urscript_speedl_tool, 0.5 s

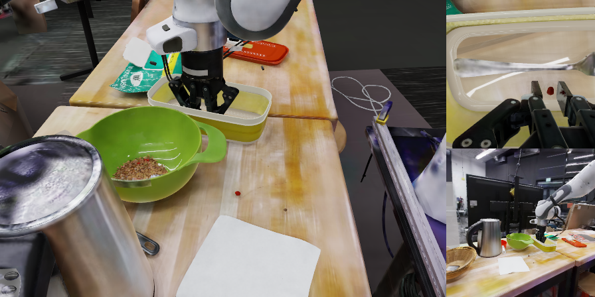R -37 422 573, 0 100 0, 93 0 -37, 24. Camera 439, 0 65 76, 100 0 0

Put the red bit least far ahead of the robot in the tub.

speedl(in_tool([0.000, -0.002, -0.034, 0.00, 0.00, 0.00]), a=5)
rq_move(187)
